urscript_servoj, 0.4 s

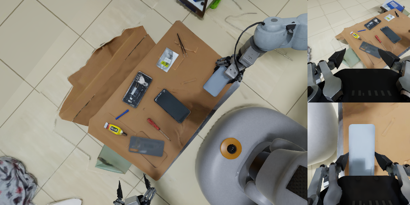R joints -52 20 -2 111 7 -25 -58, 318 -237 33, 4 41 -91, 99 -10 0, 74. L joints 111 -18 -62 -117 -56 25 22, 417 306 162, 57 -45 -68, -61 -79 0, 92. Camera 476 66 966, 3 -5 -100, -83 -55 0
servoj([-0.9047, 0.3550, -0.0418, 1.9355, 0.1230, -0.4343, -1.0150]) # right
rq_move(49) # right
servoj([1.9404, -0.3074, -1.0884, -2.0412, -0.9722, 0.4433, 0.3764]) # left
rq_move(0) # left

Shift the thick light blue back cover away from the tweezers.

servoj([-0.9356, 0.3536, -0.0539, 1.9337, 0.1100, -0.4045, -0.9876]) # right
rq_move(86) # right
